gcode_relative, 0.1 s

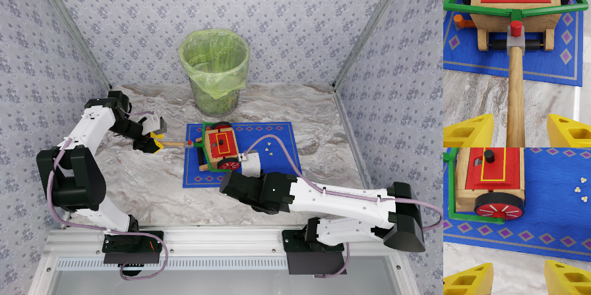R 175 -75 171, 66 11 -74, 15 -99 -1, 39. L 318 223 157, 8 -62 -78, -99 -15 3, 39. Camera -112 -2 853, 50 0 -87, 0 -100 -1

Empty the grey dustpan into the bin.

T1 G91 G1 X0.0 Y0.0 Z0.0 A0.0 B0.0 C0.0 S39.6
T2 G91 G1 X0.1 Y-0.4 Z-0.9 A-0.1 B-0.4 C0.0 S39.6
